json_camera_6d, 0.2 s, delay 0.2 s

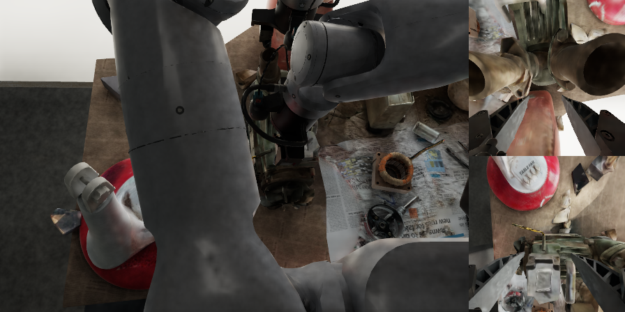R 71 -27 736, -21 37 90, -4 -93 37, 76. L 97 -206 806, -3 37 93, -100 -8 0, 55. Camera 838, 3 -37 -93
{"right": {"position": [0.071, -0.027, 0.736], "rotation": [-0.976, -0.046, -0.213, -0.038, -0.928, 0.371], "gripper": 0.076}, "left": {"position": [0.097, -0.206, 0.806], "rotation": [-0.078, 0.925, -0.372, -0.996, -0.084, 0.001], "gripper": 0.055}}

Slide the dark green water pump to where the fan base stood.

{"right": {"position": [0.070, -0.021, 0.751], "rotation": [-0.978, -0.040, -0.205, -0.040, -0.929, 0.369], "gripper": 0.076}, "left": {"position": [0.096, -0.197, 0.810], "rotation": [-0.079, 0.925, -0.371, -0.996, -0.086, -0.003], "gripper": 0.054}}
